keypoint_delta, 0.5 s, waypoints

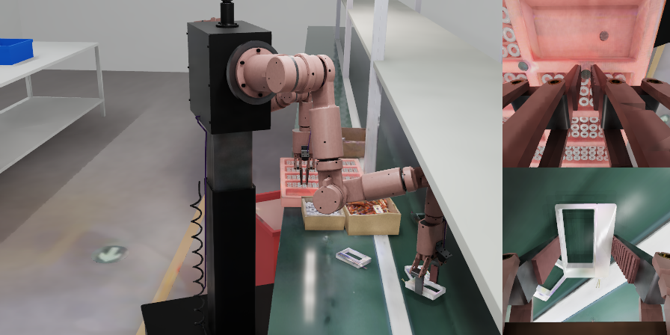R 457 822 1350, 0 100 0, -76 0 -65, 57. L 192 784 2015, 1 100 -1, -100 1 4, 11. Base. Camera 849, 0 34 94, 100 0 0

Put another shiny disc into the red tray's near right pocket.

R485497521490500492508500509 L499501493503500500494500501
